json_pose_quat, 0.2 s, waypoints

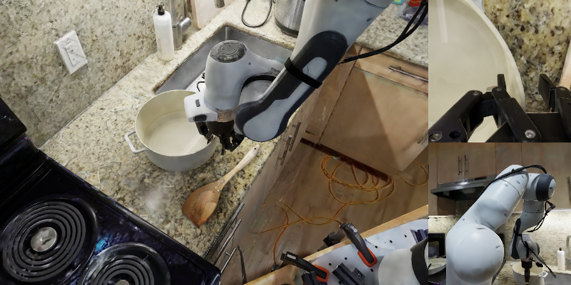R 503 220 217, 8 3 -100, -81 -58 -8, 40. Camera 22 424 939, 55 -22 -80, -38 -93 0
{"arm": {"position": [0.503, 0.220, 0.217], "rotation": [0.029, -0.889, 0.456, -0.029], "gripper": 0.040}}

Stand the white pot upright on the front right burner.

{"arm": {"position": [0.504, 0.228, 0.204], "rotation": [0.048, -0.890, 0.453, -0.023]}}
